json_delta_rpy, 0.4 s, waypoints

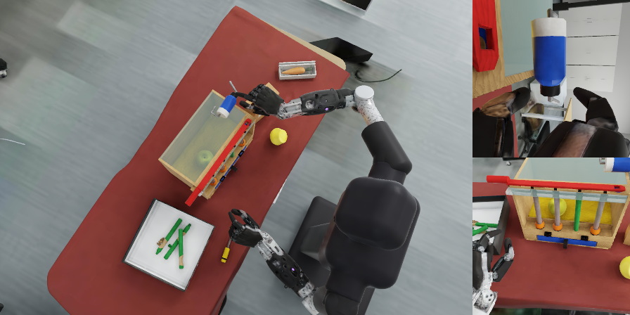R 514 -252 258, 96 0 -27, 27 -5 96, 49, tips 19 3 142, 22 76 147, 4 36 87, -12 31 84, -31 30 83. L 382 102 157, 85 -50 17, 14 53 84, 23, tips 14 22 140, 13 68 145, 15 37 84, 30 31 80, 47 27 75. Camera 324 192 1409, 10 -21 -97, -91 -42 0

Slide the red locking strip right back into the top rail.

{"right": {"position": {"x": 0.0, "y": -0.1, "z": 0.0}, "grip": 0.55, "thumb": {"thumb_x": 0.0, "thumb_y": 0.5, "thumb_z": 0.0}, "index": {"index_x": 0.0, "index_y": -0.3, "index_z": 0.0}}, "left": {"position": {"x": 38.0, "y": 19.5, "z": 67.7}, "rotation": {"roll": 27.7, "pitch": 6.7, "yaw": 12.9}, "grip": 0.30, "thumb": {"thumb_x": 0.0, "thumb_y": 0.7, "thumb_z": -0.1}}}
